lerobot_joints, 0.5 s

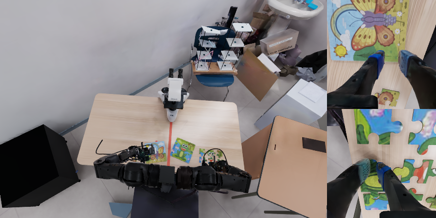R joints 4 69 -62 81 -2 28 -2, 113 -288 19, 1 17 -99, 100 -3 1, 12. L joints -16 -62 64 104 -28 -25 29, 167 134 74, 9 -41 -91, -97 -23 1, 19. Camera -101 25 1319, 46 3 -89, 7 -100 1
{"right_j1.pos": 3.9, "right_j2.pos": 69.5, "right_j3.pos": -62.1, "right_j4.pos": 80.5, "right_j5.pos": -1.6, "right_j6.pos": 28.0, "right_j7.pos": -2.3, "right_grip.pos": 13, "left_j1.pos": -15.8, "left_j2.pos": -62.0, "left_j3.pos": 63.9, "left_j4.pos": 103.5, "left_j5.pos": -28.0, "left_j6.pos": -24.8, "left_j7.pos": 29.1, "left_grip.pos": 20}

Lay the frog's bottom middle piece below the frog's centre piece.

{"right_j1.pos": 5.6, "right_j2.pos": 68.8, "right_j3.pos": -64.2, "right_j4.pos": 80.5, "right_j5.pos": -0.8, "right_j6.pos": 27.6, "right_j7.pos": -1.8, "right_grip.pos": 6, "left_j1.pos": -15.8, "left_j2.pos": -62.0, "left_j3.pos": 63.9, "left_j4.pos": 103.5, "left_j5.pos": -28.0, "left_j6.pos": -24.8, "left_j7.pos": 29.1, "left_grip.pos": 22}
